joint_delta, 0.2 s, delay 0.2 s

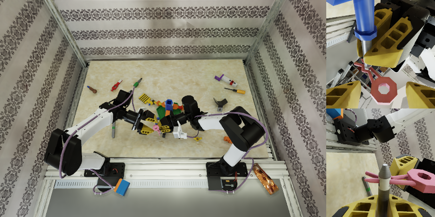R joints 38 96 36 37 -71 -92, 170 24 162, -35 93 -12, 29 23 93, 9. L joints -23 76 46 -33 72 -66, 160 55 204, -29 -92 -27, 53 -39 75, 49. Camera -173 -11 966, 49 2 -87, 0 -100 -2

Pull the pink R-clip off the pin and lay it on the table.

R500500500500500500491 L499497497513490497499
